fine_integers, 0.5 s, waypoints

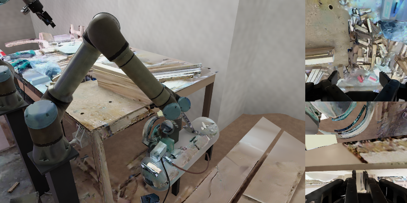R 611 -328 22, 22 88 -43, -97 25 1, 17. L 374 370 430, 49 1 -87, 1 100 2, 88. Camera -199 -1113 649, 63 61 -48, 70 -72 0
61130,-32794,2196,-12928,16736,8312,1723,37399,37049,42979,145,26302,191,8760

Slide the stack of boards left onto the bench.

60993,-30053,2486,-12847,16689,8228,0,37399,37050,42980,145,26302,192,8760
